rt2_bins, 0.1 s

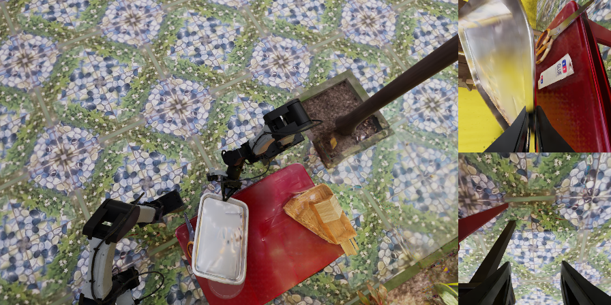R 190 -484 116, -1 1 -100, -4 -100 -1, 49. L 100 -35 102, 64 -71 -28, -45 -5 -89, 8. Camera 141 -37 1116, -19 10 -98, 47 88 0

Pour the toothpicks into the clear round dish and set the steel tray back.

0 128 128 128 128 128 128 128 127 134 126 140 132 121 255
